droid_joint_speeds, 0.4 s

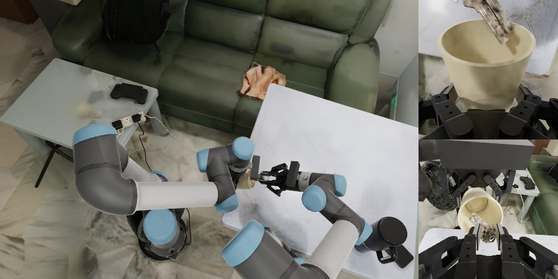R joints -207 -108 141 -90 -40 -137, 319 -52 455, 3 84 -54, 100 2 8, 23. L joints -236 -103 136 -120 -89 24, 295 67 404, -1 6 -100, -99 -17 0, 79. Camera -197 -6 1645, 45 16 -88, 34 -94 0

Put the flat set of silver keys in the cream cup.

[0.13, 0.03, 0.09, -0.27, 0.06, 0.18, 0.88, 0.00, 0.00, 0.00, 0.00, 0.00, 0.00, 0.43]
